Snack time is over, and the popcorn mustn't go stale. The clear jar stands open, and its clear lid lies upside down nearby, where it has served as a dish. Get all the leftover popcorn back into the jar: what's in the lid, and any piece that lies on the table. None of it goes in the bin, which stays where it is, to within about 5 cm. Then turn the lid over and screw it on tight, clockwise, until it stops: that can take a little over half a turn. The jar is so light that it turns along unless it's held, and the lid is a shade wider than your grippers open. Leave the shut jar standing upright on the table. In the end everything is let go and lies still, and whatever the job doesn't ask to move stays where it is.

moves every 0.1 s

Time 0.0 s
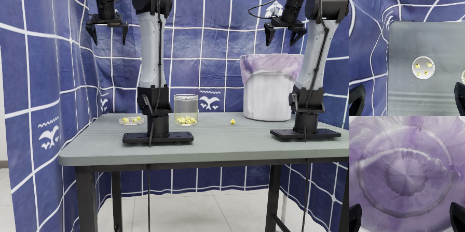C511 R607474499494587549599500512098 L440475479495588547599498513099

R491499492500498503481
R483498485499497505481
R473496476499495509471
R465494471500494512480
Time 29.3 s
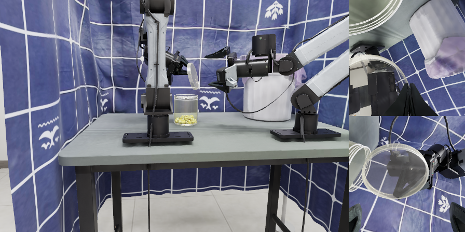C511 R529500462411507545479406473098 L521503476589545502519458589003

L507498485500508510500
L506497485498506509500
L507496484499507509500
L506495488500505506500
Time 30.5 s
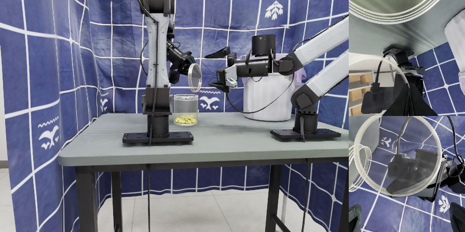C511 R529500462411507545479406473098 L524506467575563481544475586003

L503491499503499498500
L503491499503498497500
L503491499503498497500
L503492499502499497500
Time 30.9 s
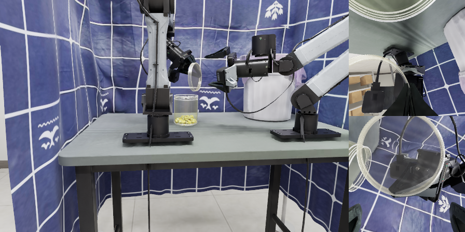C511 R529500462411507545479406473098 L524505467575564482544473586003

L503495500501499497500
L503497500
L502498500
hold
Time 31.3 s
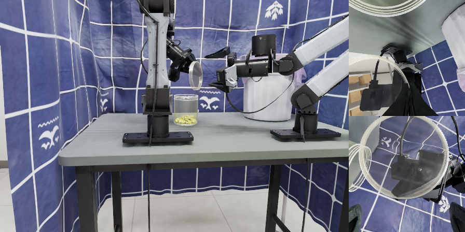C511 R529500462411507545479406473098 L525503467576563483542472586003

hold
hold
hold
hold
R492495507501501501500
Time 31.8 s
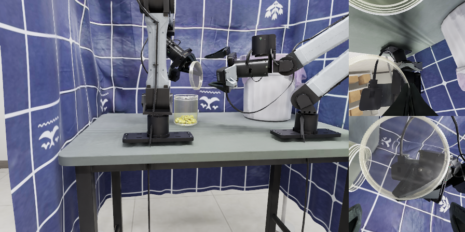C511 R529500462411506545480406473098 L525503467576562483542472586003

R483490514501501502500
R479493517501502501500
R478488516
R485493503500500502500
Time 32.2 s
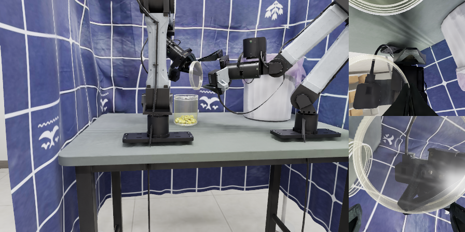C511 R524503467412509548477406474098 L525503467576562483542471586003

R491499494499500500500
R494501489499500500500
R495504487498499500500
R496508487
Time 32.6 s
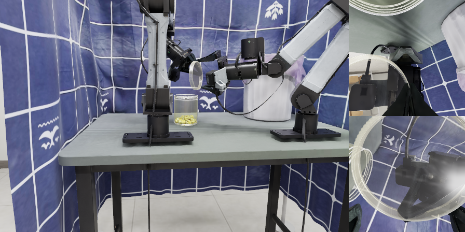C511 R523503466413508548477406476098 L525503467576562483542472586003

R497510487
R496505487500498498500
R493500485502497498500
R494499487503497498500
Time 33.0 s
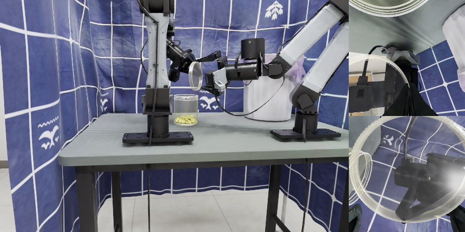C511 R522503464413508549478405476098 L524504466576563483543472586003

R494499488503496498500
R496499493502497498500
R496499493502497498500
R496499493502497498500
R496499493502497499500
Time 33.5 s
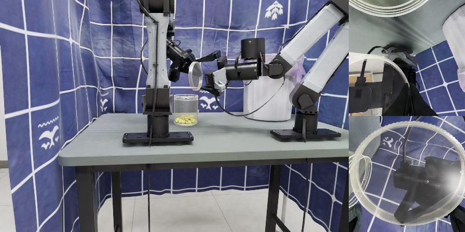C511 R522503463413508549478405476098 L524504466576563483543472586003

R496499494502497499500
R496499494502497499500
R496499494502497499500
R497499496
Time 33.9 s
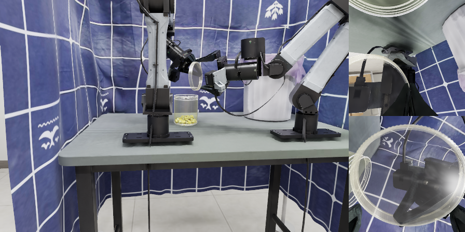C511 R522503462413508549478406475098 L524504466576563483543472586003

R497499496
R497499496
R497499496
R497499496
R497499496
R497499496
R497499496
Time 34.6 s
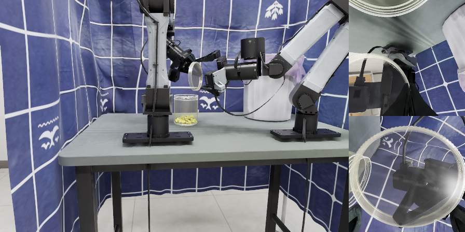C511 R521503461412508546478406473098 L525504466576562483543472586003

R498499497
R503499506499504501500
R503499506499504501500
R503499507499504501500
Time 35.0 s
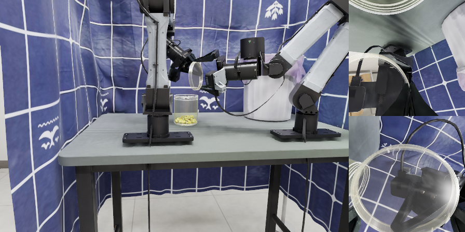C511 R520503460411508544478407472098 L525503466577562483542472586003

R502500503499502500482 L499500500500500501509
R500500500500500500482
R500500500500500500484 L499500501500500501515
R500500500500500500484 L499501501500500501515
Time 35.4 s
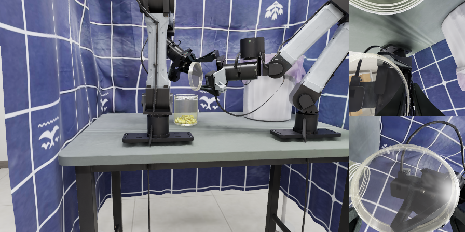C511 R520503459410509542478407472097 L525503466577562483542472586013

R501500502500501500484 L499501501501500501508
R502498504
R502498504
R502498504
R502498504 L489502504
R502498504 L479503509501501501500
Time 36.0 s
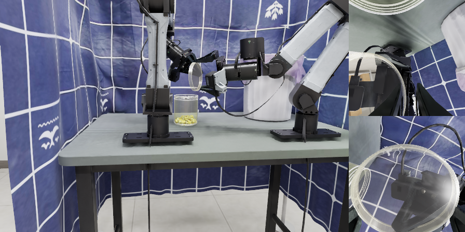C511 R520504458410509542478407472097 L524503467577562483541472587017

R501498503 L472507509509505502500
R501498503 L470514508517509503500
R501498503 L473517500522512505500
R501498502 L477518495524514506500
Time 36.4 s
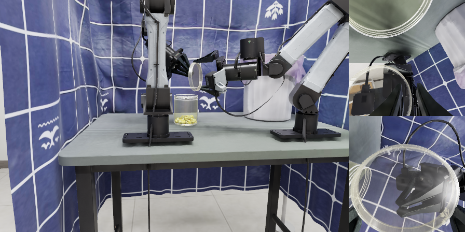C511 R520504459410509543477407472097 L516505470576564491544460580017

R501498501 L480518490525514506500
R500498501 L482516488525514506500
R500498501 L483516488524514506500
R500498500 L484516489524514506500
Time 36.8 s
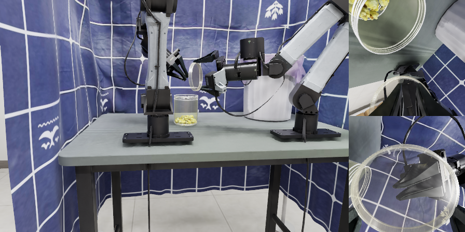C511 R520504459410509543477407472097 L511507468572569502553442562017

L485515490524514506500
L486515490524514507500
L488514491524514507500
L489513491524514506500
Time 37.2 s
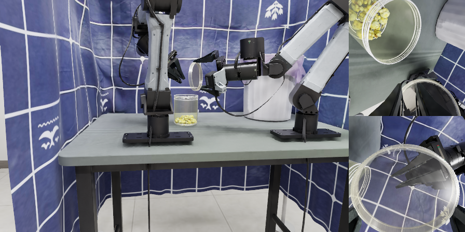C511 R520504459410509543477407472097 L507509467570571513562432539017

L489513491523514506500
L490513492524514506500
R498501504497500494490 L492512494525514505500
R497503508493499487490 L495510494525514505500
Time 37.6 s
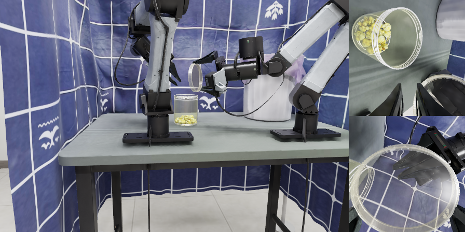C511 R520505460411516543471408474097 L504512465567570524569429514017

R495501511491499484490 L496510495525514504500
R494496511490498486490 L497509495525514504500
R492498510488497485490 L498510496525514503500
R492502509487497484490 L499510497526515504500
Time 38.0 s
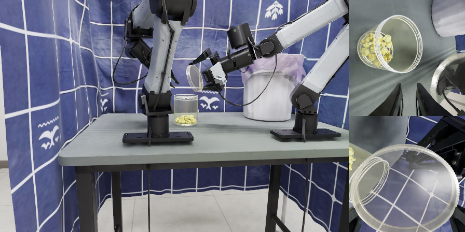C511 R519506465418539542451414484097 L502513465567566535573432489017

R491505509487497483490 L499511497526514504500
R491507508487497483490 L500510498526514504500
R491507509487497483490 L501511498526514503500
R492507509487497482490 L501511499527514503500
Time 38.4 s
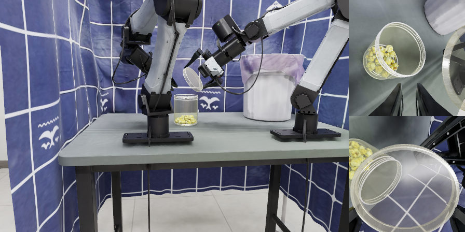C511 R518507469430562535433426495097 L501516465568559543573441464017

R492508509487496482490 L502512500527514503521
R492508509488496482490 L502513501528514504521
R492508509488496482490 L503515501527514503530
R492509509488496481490 L503516501527513503521
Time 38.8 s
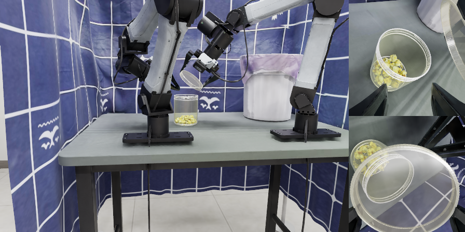C511 R516509472446580525418444503097 L500519467571550549570458442053

R492509510488496481490 L503517501527513503530
R492510511488496481490 L503517502527513502521
R493511511488497481490 L504519502527512502530
R493511510488497482490 L504519502527511503521
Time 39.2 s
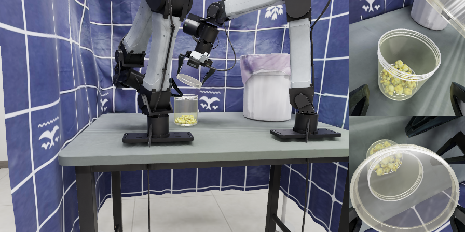C511 R515510476466593514407465507097 L500525469576539552563477426094

R495510507491497488490 L505513500521508502510
R496510506492498490490 L504511500517507501500
R499510504491498490490 L504511500515506500500
R498511504491498490490 L504513499513505500500
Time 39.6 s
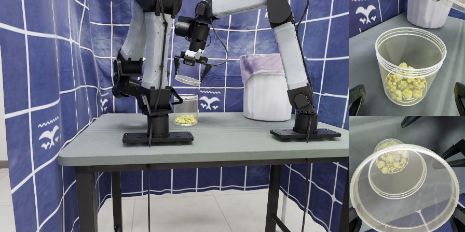C511 R513510479477597508403477509097 L500528470579532552557492419098

R497513504492498490490 L504511498512504500500
R499513501493498493490 L504508497509503500500
R499512502492499491490 L504506496505502499500
R501512503491499488490 L504504495503501499500
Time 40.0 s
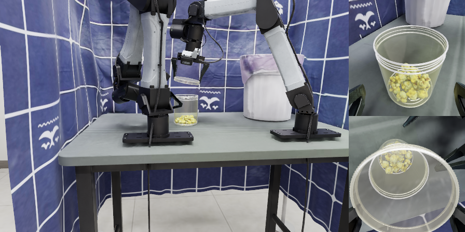C511 R513510480486599503401486509097 L500530471580529552555500416098

R498513506491499488490 L504504495
R498515505493499491490 L503504495
R500513503495499495490 L503504495
R503510500496499497490 L502503496
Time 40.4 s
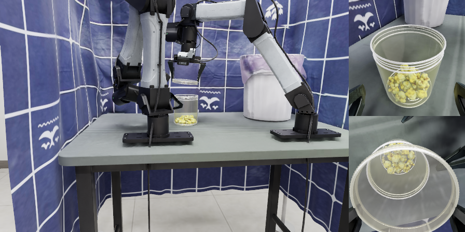C511 R511511482492600499401492509097 L501531470580528552554500416098

R504509499496499497490 L502502498
R504509499496499497490
R504509498496499497490
R502509499496500497490
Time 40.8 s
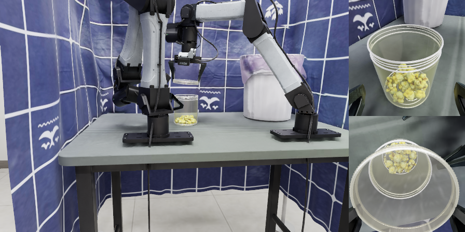C511 R512512482494600498401494509097 L501531470581527552554500416098

R501508498497500498490
R500505498
R500501498
hold
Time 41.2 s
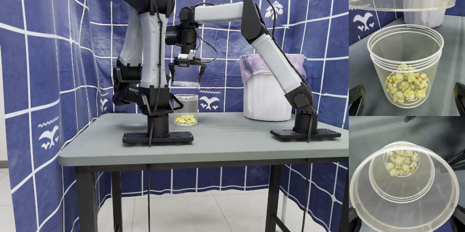C511 R512513481495600496400496509097 L501531470581527553555500416098

hold
hold
R501500499 L506506502499501495500
R502500498501501501490 L511513504499501491500
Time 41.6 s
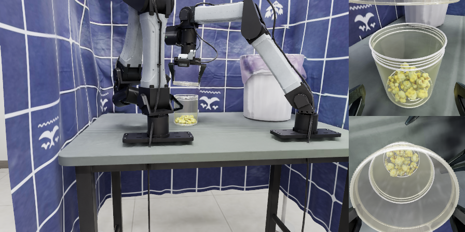C511 R512514481495600495400496509097 L501533471581526553555502416098

R501500498 L515516506499502487500
R502497498 L515513506498503486500
R500490499502501502490 L511507505497502487500
R500490499502501502490 L510504503498502488500
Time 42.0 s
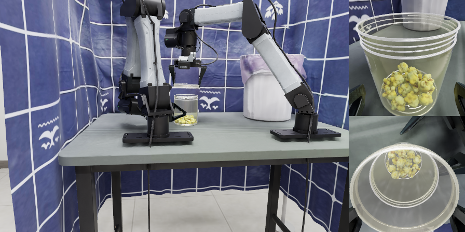C511 R513515481496600495400496509097 L505538473584517551552500415098

R499492500502501502490 L510503501499503490500
R499495501 L511503500498504490500
R500498500 L510503500500504492500
L507501500500502494500
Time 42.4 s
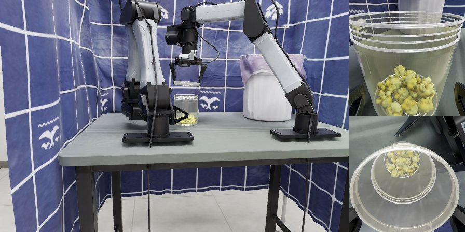C511 R513513481494600496401495510097 L507540474587510549549498413098

L504501502500502496500
L502501504501502497500
L502503506503502498500
L500501507504502499500
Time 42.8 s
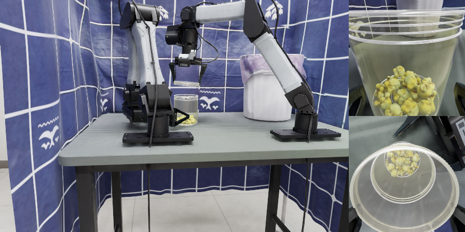C511 R513513481494600496401495510097 L508541475588507548548499412098

L500499506
L500498505
L500499505
L500499504
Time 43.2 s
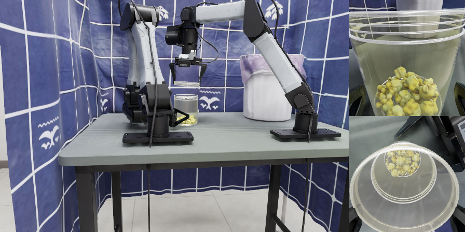C511 R513514481495600496401495510097 L508541475588506548548499412098

L500500503
L500500503
L499500503
L499499503
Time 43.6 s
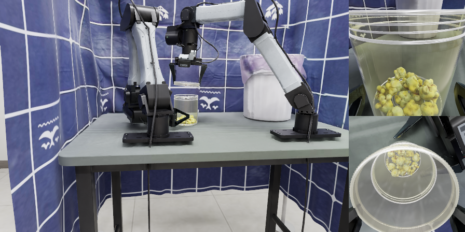C511 R513514481495600496401495510097 L508541475588506547547498412098

L499499502
hold
hold
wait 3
R500510499499500497490 L500500500500500501479
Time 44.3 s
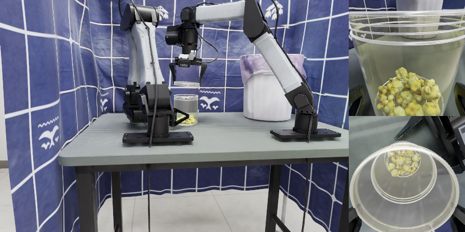C511 R513514481495600496401495510097 L508541476588506547547499412093

R500520498497500495490 L500500500500500501479
R500527498497500494490 L500500500500500500489
R499533498497500494490 L500500500500500501490
R500535498497500494490 L500500500500500501491
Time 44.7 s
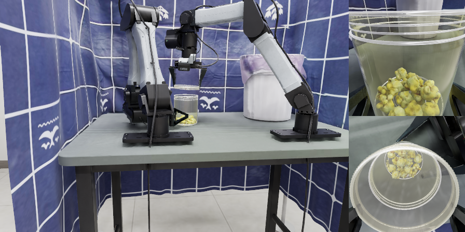C511 R513518481496600496401497510097 L508541476588506547547499412087

R500534498497500494490 L500500500501500501491
R500527497497500495490
R501525498497500494490
R501525498497499494490
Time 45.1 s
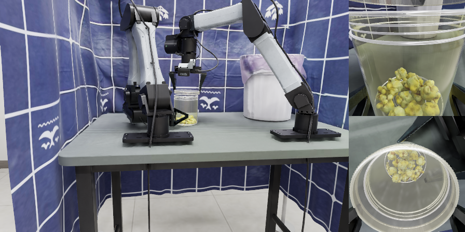C511 R513522481498600496401498510097 L508541476588506547547499412087

R501526498497499493490
R501526498497499493490
R502524498497506494490
R503520497497513495490
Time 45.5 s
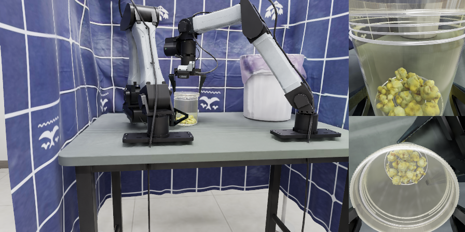C511 R513524481499600495401499513097 L508541476588506547547500412087

R505519497498520495490
R507515498498523495490
R508515497498526494490
R509515497497527494490
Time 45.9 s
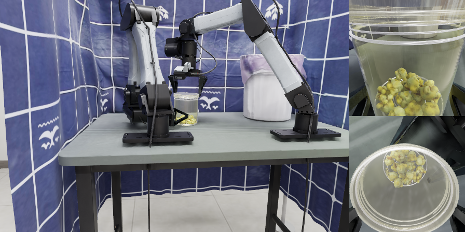C511 R513525481497600495405499532097 L508541476588506547547500412087

R509515497497527494490
R508515497497526494490
R507515497497520495490
R506514498498512495490
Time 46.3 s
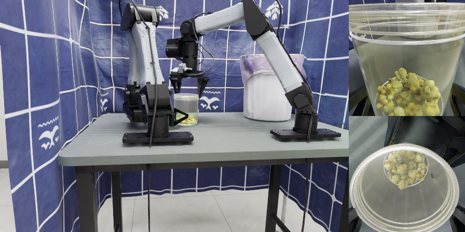C511 R514526481498600496415500552097 L508541476588506547547500412087

R505512498498506496490
R504511499498503496490
R505511499498502496490
R504511499498502496490
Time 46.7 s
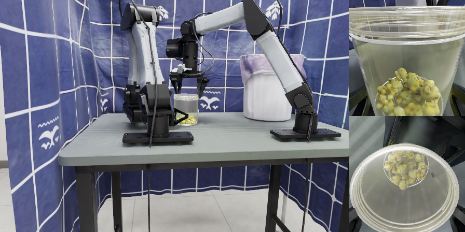C511 R514526480498600495416501555097 L508541476588506547547500412087

R504510499498501497490
R504510499498501497490
R504510499498500497490
R504510499498500497490
R504510499498500497490
R504510499498500497490
R504510499498500497490
R503510499498500497490
R503510499498500497490
R505510498498508497490
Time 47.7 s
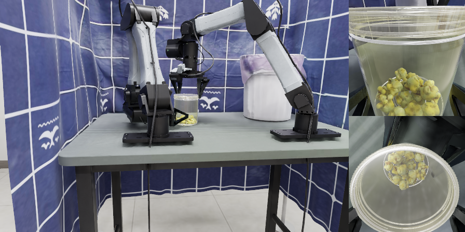C511 R514526480498600496417500556097 L508541476588506547547500412087

R506510498498516497490
R506509496498522496490
R507509495498526496490
R507509495498528496490
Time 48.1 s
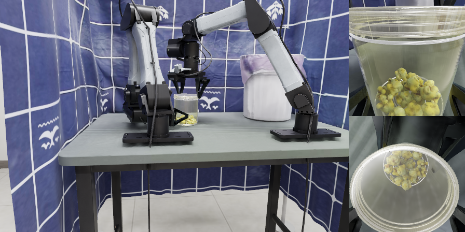C511 R515526480496600496430500571097 L508541476588506547547500412087

R507509495498529496490
R507509494498529496490 L500500500499500499506
R507509494498529496490
R506508493499529496490
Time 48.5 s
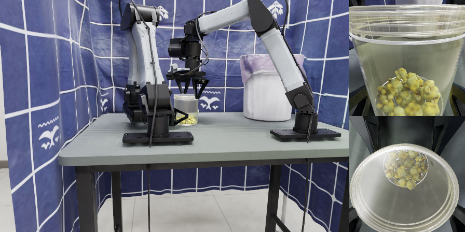C511 R516526479495600496452501588097 L508541476588506547547500412087

R505506493499529497490
R504504493499529497490
R503502494500529498490
R501500494500528499490
